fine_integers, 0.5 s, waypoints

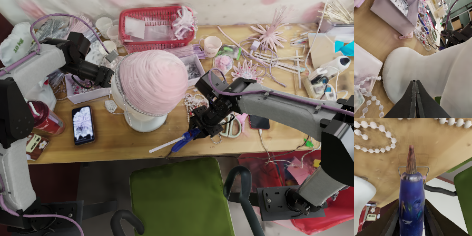R 227 -87 69, -27 49 -83, -86 -51 -3, 26. L 417 148 99, -21 -87 -45, -58 -26 77, 0. Camera 48 -8 727, 34 -4 -94, -7 -100 2
22711,-8721,6911,-23897,13431,7065,2640,41662,14825,9873,18968,-7573,1848,0

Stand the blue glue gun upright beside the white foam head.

22431,-8995,5449,-24029,13431,7059,4396,41641,14829,9854,18959,-7559,1834,0
